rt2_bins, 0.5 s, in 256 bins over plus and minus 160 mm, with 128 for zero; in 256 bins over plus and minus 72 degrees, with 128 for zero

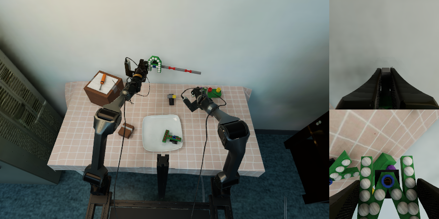R 480 -225 125, 69 -10 -71, 59 64 49, 81. L 644 110 231, 96 -22 -16, 16 -4 99, 12. Camera -190 -1 1019, 54 -1 -84, 1 -100 2

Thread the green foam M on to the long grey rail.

0 122 75 150 59 144 162 51 104 91 95 124 113 120 255
